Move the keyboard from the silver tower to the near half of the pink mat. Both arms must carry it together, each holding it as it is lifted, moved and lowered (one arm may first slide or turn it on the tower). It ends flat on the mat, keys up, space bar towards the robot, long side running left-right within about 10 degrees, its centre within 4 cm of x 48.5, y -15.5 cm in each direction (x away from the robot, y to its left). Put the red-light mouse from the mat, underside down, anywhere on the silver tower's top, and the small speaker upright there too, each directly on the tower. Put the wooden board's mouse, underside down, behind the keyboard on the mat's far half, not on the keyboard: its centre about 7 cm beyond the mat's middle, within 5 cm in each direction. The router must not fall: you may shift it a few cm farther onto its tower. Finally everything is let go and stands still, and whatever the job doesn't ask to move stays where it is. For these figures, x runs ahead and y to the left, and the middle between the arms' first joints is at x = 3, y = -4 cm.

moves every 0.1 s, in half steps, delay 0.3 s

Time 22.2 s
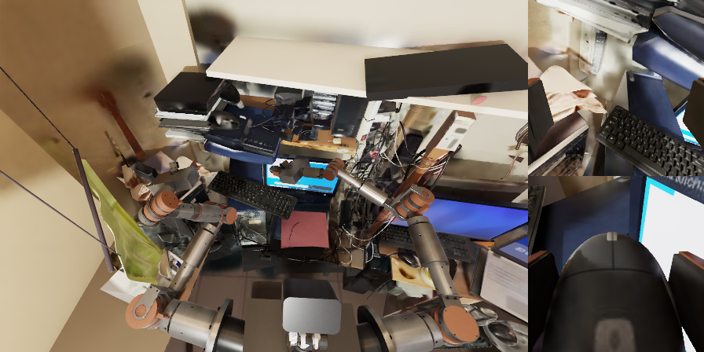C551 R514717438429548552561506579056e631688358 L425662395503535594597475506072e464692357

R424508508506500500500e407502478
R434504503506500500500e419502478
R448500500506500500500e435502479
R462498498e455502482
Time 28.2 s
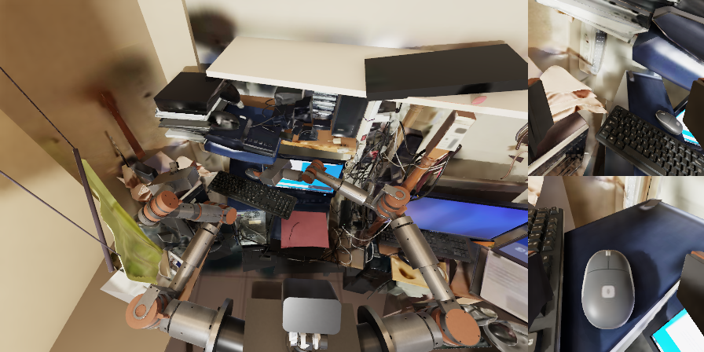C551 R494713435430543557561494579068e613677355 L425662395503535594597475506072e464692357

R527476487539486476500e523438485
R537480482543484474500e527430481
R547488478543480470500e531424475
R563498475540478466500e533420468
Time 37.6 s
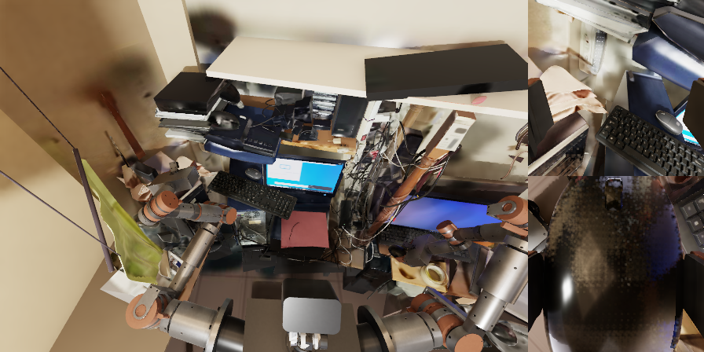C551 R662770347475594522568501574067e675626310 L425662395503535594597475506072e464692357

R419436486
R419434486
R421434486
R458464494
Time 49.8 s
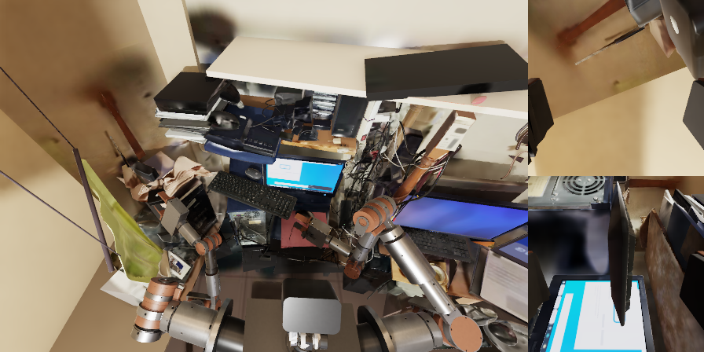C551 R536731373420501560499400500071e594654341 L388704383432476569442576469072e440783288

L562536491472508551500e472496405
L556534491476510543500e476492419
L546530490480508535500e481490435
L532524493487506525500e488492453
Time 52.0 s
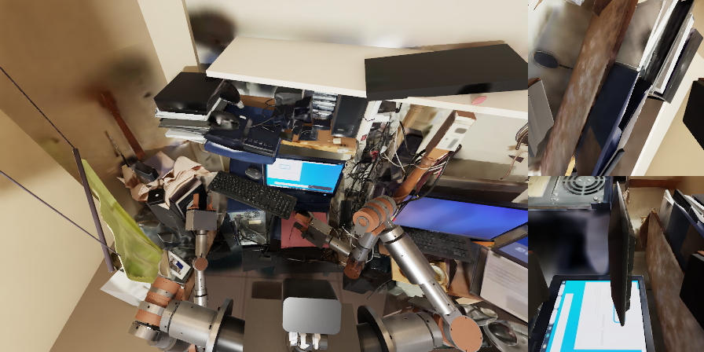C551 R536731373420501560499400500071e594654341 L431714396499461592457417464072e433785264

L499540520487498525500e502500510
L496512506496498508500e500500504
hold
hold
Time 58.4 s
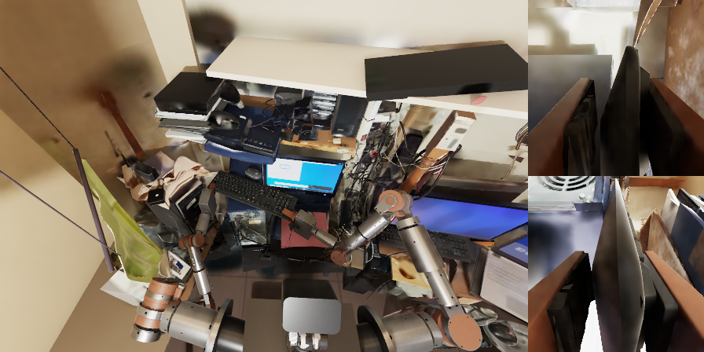C551 R523727382420501560499400501022e619657350 L434728422508502600501400502023e440782296

R554454499 L545456478e533484514
R534486500502498502500 L531484487502496500500e490506498
R528500501500496502500 L524500489
R530500501e520492493 L526500489500498500500
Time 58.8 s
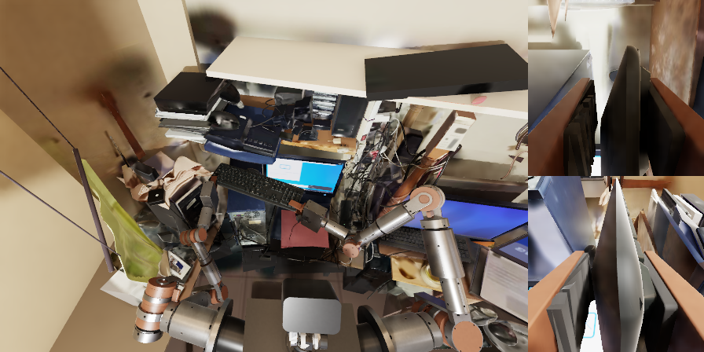C551 R532710382418501557499400500022e629643343 L442711419504501600500400501023e450777305

R528498501500498500500e516488491 L524500489
R526500501 L526498489500498500500e488508497
R528500501500496500500 L526498489500496500500e478510501
R528498499 L525498487
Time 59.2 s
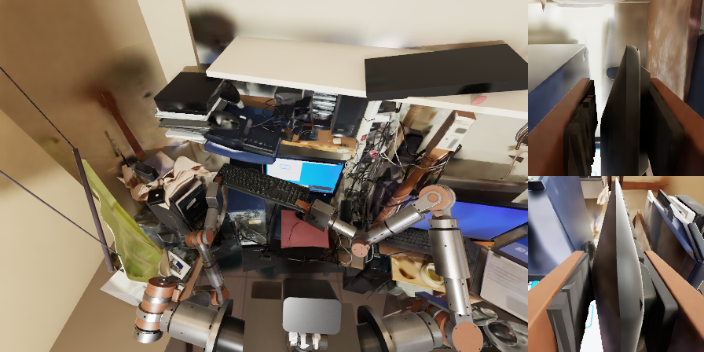C551 R537711382417500555499400500022e635642342 L447711417502501600500400501023e451777304

R518498501 L514500491
R516500501 L514500493500498500500
R524500499500496500500 L522500491e488504503
R528500499 L526500489500498500500e480508507
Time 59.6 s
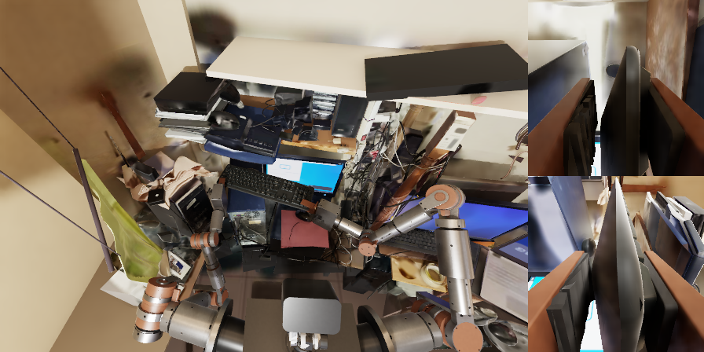C551 R542710382416500554499400499022e640641342 L451711414500501600500400501023e450778303

R528500501e520494493 L524498489502496500500
R528500499500498500500 L526498489
R528500499498496500500 L525500487500498500500e494502504
R528498501 L525500487500496500500e487504513
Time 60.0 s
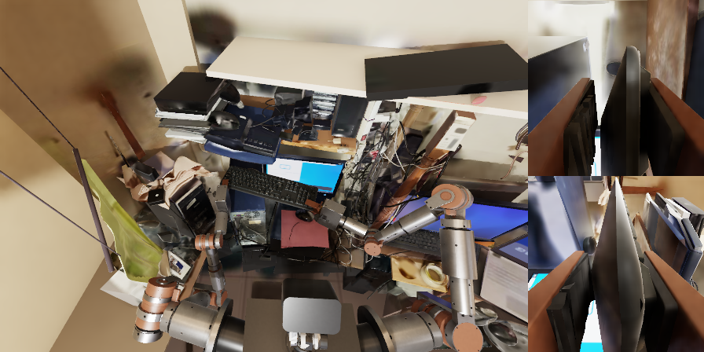C551 R547710382415500552499400499022e645641341 L455711412498500600500400500023e449779302

R528498501500498500500 L526496489
R516500499 L516498493
R518500501500498502500 L514500493500498500500e489500515
R524500499 L522502489e489500517
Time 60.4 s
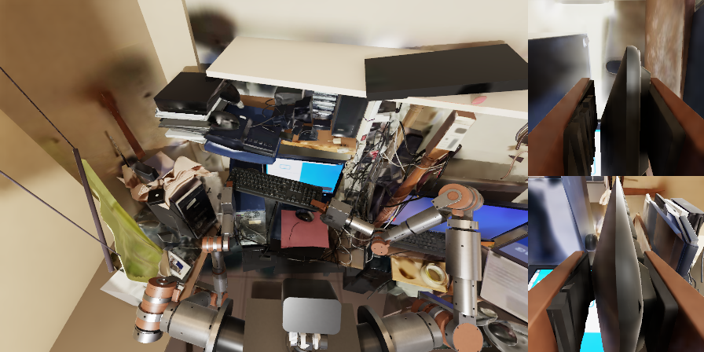C551 R554710381413501550499400499022e651640339 L461711410495500600500400500023e450779302

R528502499500498500500e518496491 L525498487500498500500
R528502499500496500500e518494489 L523498487500496500500
R528500499 L526500489e499498512
R528500499500498500500 L527502489500498500500e487500523
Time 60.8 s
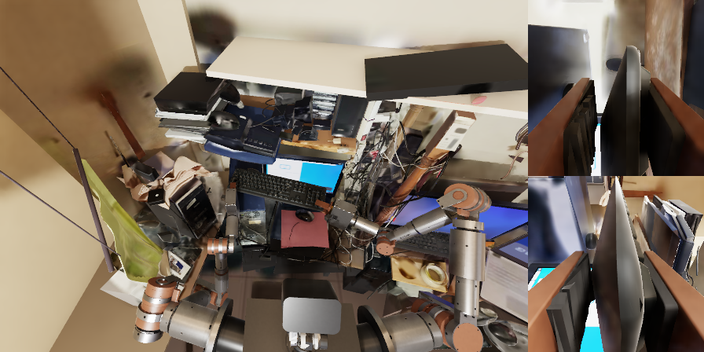C551 R558711381413500549499400499022e655641338 L465711408494500600500400500023e449779303

R526500499500496500500 L523496487502496500500
R528500499 L523498487
R516500499 L516500493e491498522
R514502499498498500500 L514500491500498500500e485498531
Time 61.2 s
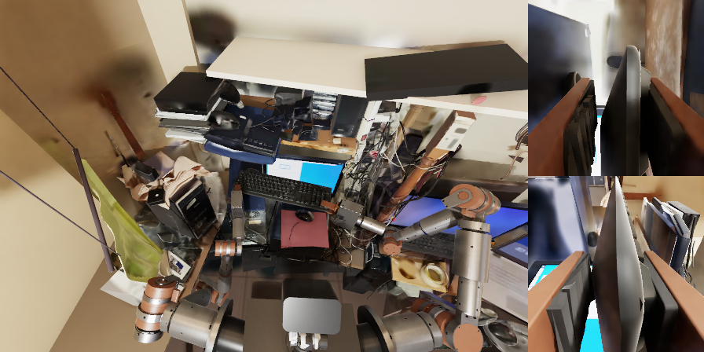C551 R564711380411500546499400499022e659640336 L470711405491500600500400500023e450778304

R522502495 L519496487502496500500
R526502495500498500500 L523500485500496500500
R524504495500496500500 L523502483e501496516
R526502497 L523502483500498500500e493496524
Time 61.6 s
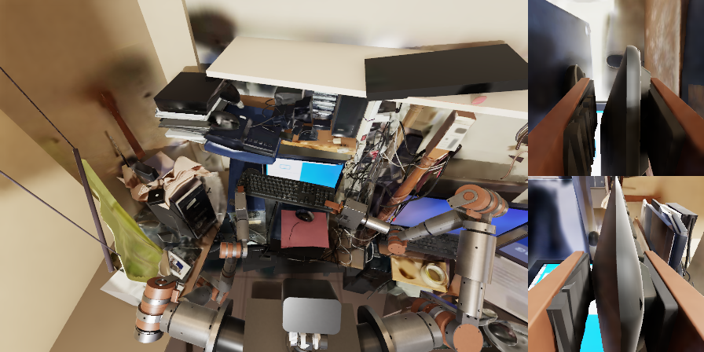C551 R568711380411501545499400499022e664640334 L474711402489500599500400500023e450778306

R526502497500498500500 L523498485
R524502497500496500500 L523500485500496500500
R526502497 L523502485e505492518
R516502497 L516500491e487494531
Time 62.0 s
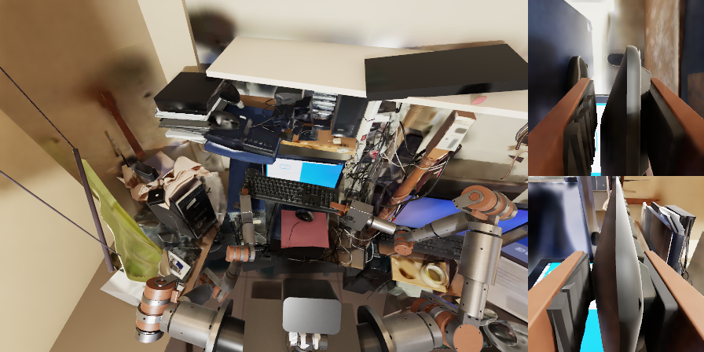C551 R574712378409501542499400500022e668641332 L479712399487500599500400500023e451777308

R514502497500498500500 L514498491502498500500
R520504495500496500500 L517502485
R522506495 L521504481500498500500e503494514
R522504495500496500500 L521504481500496500500e501492524
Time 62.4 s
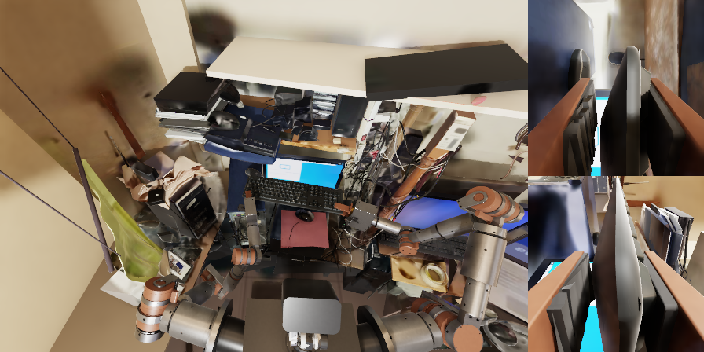C551 R577712378409501541499400500022e671641331 L482712397485501599500400501023e452776310

R522504493 L521498483
R524506493500498500500 L521502483502498500500
R524504495 L521504483500496500500
R522504495498496500500 L523504483e507486524
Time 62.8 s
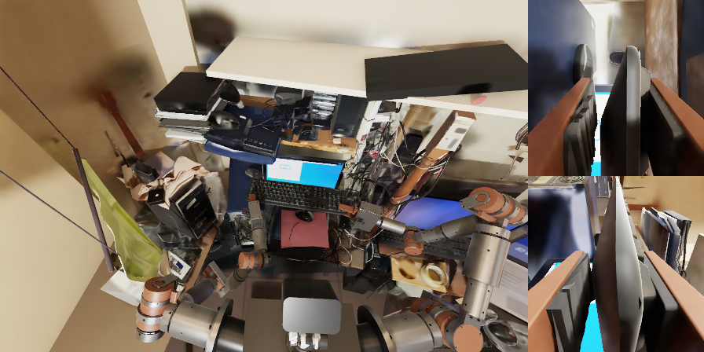C551 R582713377408501538499400500022e674642329 L486713393482501598500400501023e454774312

R512502495 L514502489e494488538
R514504497 L512496491502498500500
R520504495500498500500 L517502485
R522504493 L521504481502496500500
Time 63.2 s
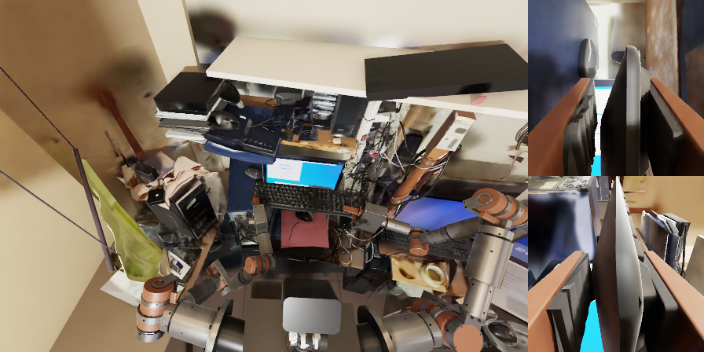C551 R587714375407501536499400500022e677642328 L491714389480501598500400501023e457773313

R522506493500496500500 L521504481e509484524
R522506495 L523504483500498500500e507480532
R522506495500498500500 L521498485
R522504493 L521502483500496500500
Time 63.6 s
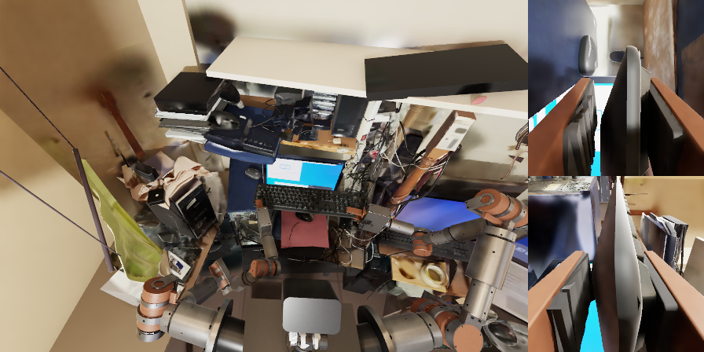C551 R590715374406501534499400500022e679643327 L494715386478500597500400500023e458772314

R522504493500496500500 L521504481e517482515
R514502497 L514500489e503482530
R512508499 L512500491502498500500
R516512495500498500500 L515510485
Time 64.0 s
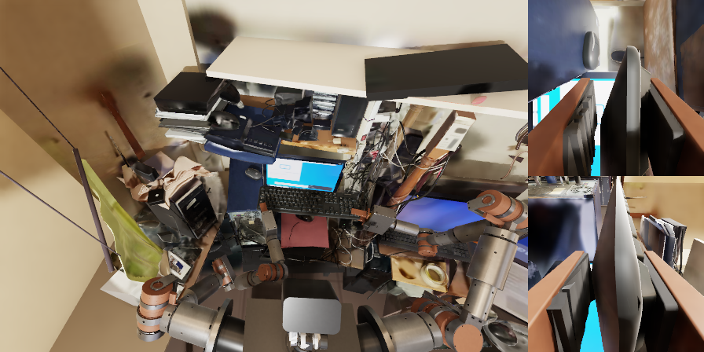C551 R595716372405501532499400500022e681643326 L499716382475501597500400501023e461769316

R518514495498496500500 L519512483500498500500
R518514495 L519512483500496500500e511484518
R520514495500496500500e516516499 L519514483e509480524
R520514497 L519506485502498500500
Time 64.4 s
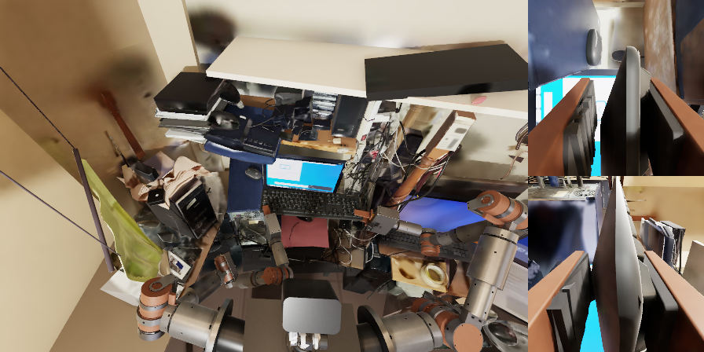C551 R598717372405501530499400499022e683645326 L502717380474500597500400500023e463767319

R518514497498498502500 L519510483500496500500
R518512495500496500500 L517512485
R512518495 L512518491e502494506
R506526498 L508524496e494498510
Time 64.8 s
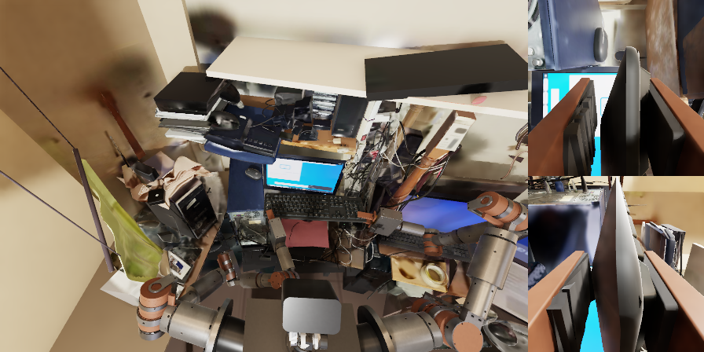C551 R603720370404500527499400500022e685648326 L506721375471500596500400500023e465764320

R504528498 L506524498
R504528496 L504526498
R506528496 L504526496
R506528498 L506526496
